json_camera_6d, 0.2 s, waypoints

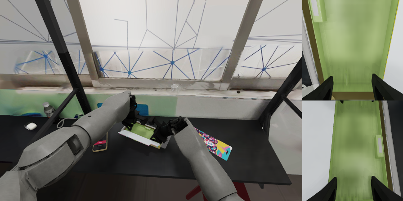R 14 201 855, -60 39 70, 43 -58 69, 47. L -117 154 906, 1 76 65, -43 59 -68, 52. Base. Camera 747, -1 -76 -64
{"right": {"position": [0.014, 0.201, 0.855], "rotation": [-0.673, -0.716, -0.187, 0.426, -0.582, 0.692], "gripper": 0.047}, "left": {"position": [-0.117, 0.154, 0.906], "rotation": [0.902, 0.272, -0.336, -0.432, 0.590, -0.682], "gripper": 0.052}, "base": [0.000, 0.000, 0.000]}

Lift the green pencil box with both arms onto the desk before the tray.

{"right": {"position": [0.015, 0.204, 0.858], "rotation": [-0.674, -0.715, -0.188, 0.427, -0.584, 0.691], "gripper": 0.048}, "left": {"position": [-0.116, 0.157, 0.910], "rotation": [0.902, 0.272, -0.335, -0.432, 0.592, -0.680], "gripper": 0.051}, "base": [0.000, 0.000, 0.000]}
